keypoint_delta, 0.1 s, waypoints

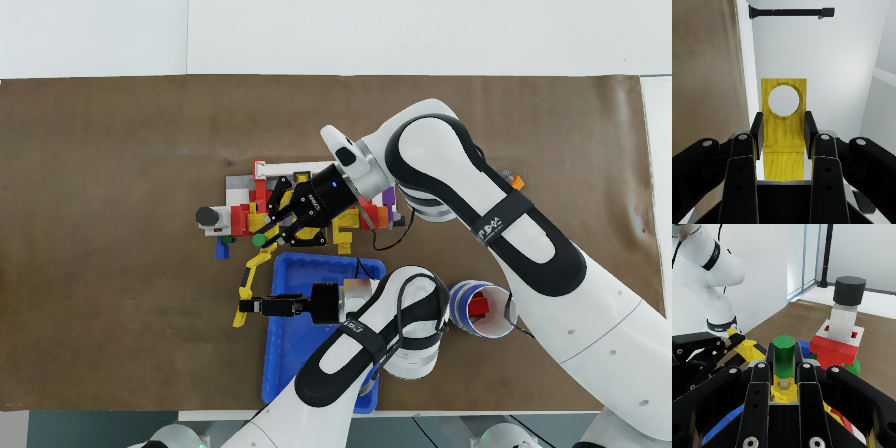R -118 596 49, -83 18 -53, -54 2 84, 20. L -158 663 -66, -100 0 -1, 0 -100 0, 36. Camera 858, 0 99 12, 100 0 0

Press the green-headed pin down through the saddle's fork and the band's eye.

R499504500491505516512504483 L500502501500532500499460500
